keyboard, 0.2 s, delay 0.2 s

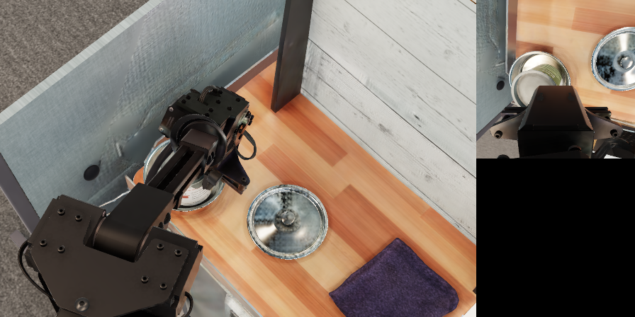R -36 777 382, -14 99 9, 78 16 -61, 8. Camera 852, 0 89 46, 100 0 0

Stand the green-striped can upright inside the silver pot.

> s1 x5
